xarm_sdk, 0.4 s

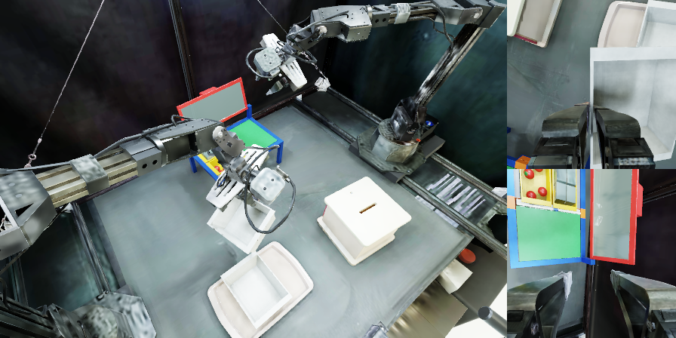R 276 -150 261, 49 30 -82, 85 8 53, 45. L 30 70 184, -21 -26 -94, -25 95 -21, 2. Camera -246 265 681, 53 -38 -76, -59 -81 0
right.set_servo_cartesian([276.0, -149.7, 260.5, 147.3, -12.5, 103.1])
right.set_gripper_position(603)
left.set_servo_cartesian([30.2, 69.9, 183.7, -167.6, -15.4, -168.6])
left.set_gripper_position(31)

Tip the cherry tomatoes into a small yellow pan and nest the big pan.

right.set_servo_cartesian([276.1, -149.6, 260.6, 147.3, -12.5, 103.1])
right.set_gripper_position(599)
left.set_servo_cartesian([-18.0, 78.5, 164.6, -175.8, -8.6, -172.5])
left.set_gripper_position(0)
